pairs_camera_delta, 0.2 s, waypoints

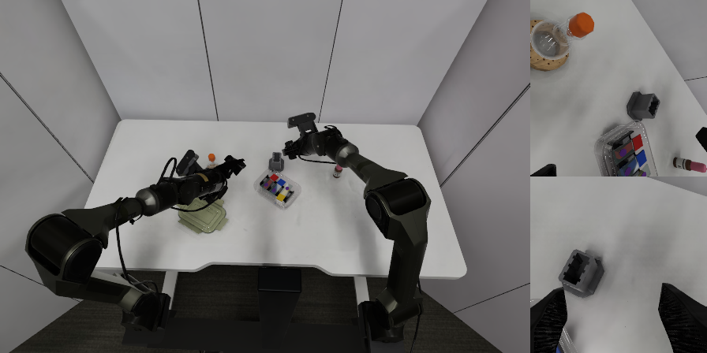R 103 -94 990, -24 -3 97, 93 -31 22, 63. L -103 -2 896, 43 -15 89, 64 -65 -42, 99. Camera 910, 0 -56 -83

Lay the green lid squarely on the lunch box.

R: position x=-40 y=-1 z=-12 rotation rx=+6.0 ry=-4.3 rz=-2.4 grip=+1 | L: position x=-15 y=+15 z=+14 rotation rx=-0.4 ry=-3.5 rz=+8.6 grip=+1
